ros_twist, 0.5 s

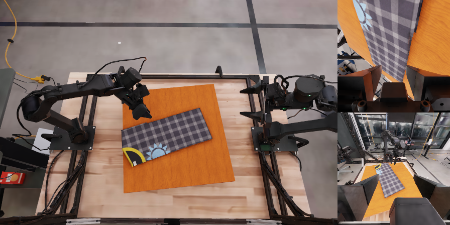R 25 -240 374, 12 94 -33, 99 -13 0, 80. L 63 112 180, -31 -65 -69, 76 27 -59, 41. Camera -307 19 1024, 41 0 -91, 1 -100 0

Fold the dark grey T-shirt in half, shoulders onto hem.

right_twist: {linear: {x: 0.000, y: 0.000, z: 0.000}, angular: {x: 0.00, y: 0.00, z: 0.00}}
right_gripper: {position: 0.080}
left_twist: {linear: {x: -0.071, y: 0.046, z: 0.001}, angular: {x: -0.31, y: -0.23, z: -0.53}}
left_gripper: {position: 0.042}
